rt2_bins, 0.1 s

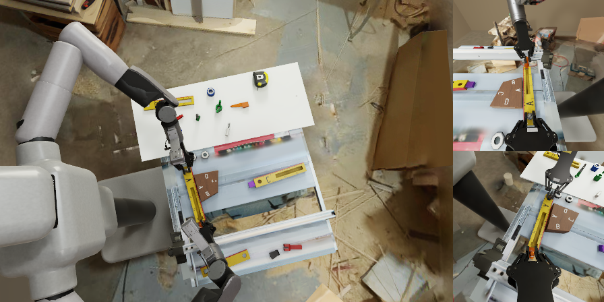R 348 -124 44, -21 57 -79, 93 37 3, 14. L 340 85 29, 2 -71 -71, -100 -4 1, 13. Camera 460 -84 1135, 4 18 -98, 97 -23 0

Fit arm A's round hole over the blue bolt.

0 128 128 127 128 128 128 255 128 128 128 128 128 128 255
